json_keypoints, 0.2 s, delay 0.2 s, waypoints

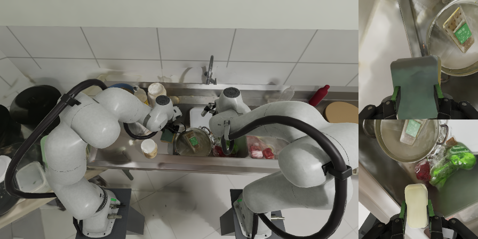R 356 -240 128, 0 -1 -100, 83 -55 0, 35. L 409 54 18, 2 -1 -100, -22 -97 1, 56. Camera -183 -40 1129, 53 2 -85, 1 -100 -2
{"right": {"points": [356.5, -239.0, 248.4, 333.4, -224.6, 128.4, 379.1, -255.0, 128.5]}, "left": {"points": [406.2, 55.6, 137.8, 400.1, 17.3, 18.0, 417.1, 91.6, 17.6]}}

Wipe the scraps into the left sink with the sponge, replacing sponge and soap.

{"right": {"points": [356.7, -239.6, 248.5, 348.1, -234.9, 128.5, 364.8, -245.9, 128.5]}, "left": {"points": [404.5, 55.6, 149.1, 404.0, 36.7, 29.2, 409.8, 72.0, 29.0]}}
